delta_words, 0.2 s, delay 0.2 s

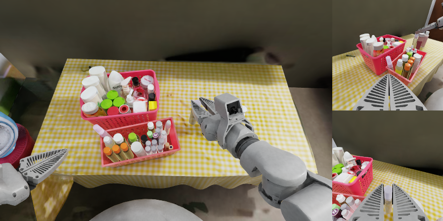R 95 541 325, -31 53 79, 93 1 36, 22. L -307 554 164, 53 53 66, 78 0 -62, 0. Base. Camera 716, -1 88 48, 100 1 0

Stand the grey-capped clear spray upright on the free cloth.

R right 2 down 28 tipaway 0 close 4 L right 0 B500500500
